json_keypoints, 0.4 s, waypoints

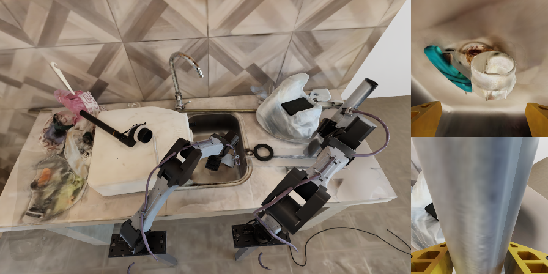R 316 -524 242, 81 -35 -48, -48 -86 -17, 42. L 386 -89 -80, 31 13 -94, -89 38 -24, 78. Camera -139 -37 908, 55 -1 -83, -7 -100 -3
{"right": {"points": [219.0, -481.5, 298.7, 330.4, -497.1, 246.9, 301.0, -550.2, 236.2]}, "left": {"points": [348.9, -104.0, 33.5, 342.5, -70.3, -91.5, 429.8, -107.3, -67.7]}}

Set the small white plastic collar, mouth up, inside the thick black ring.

{"right": {"points": [218.8, -481.6, 298.7, 320.4, -514.9, 243.3, 310.9, -532.2, 239.8]}, "left": {"points": [348.0, -102.5, 28.0, 341.0, -66.3, -96.3, 428.8, -104.1, -73.4]}}
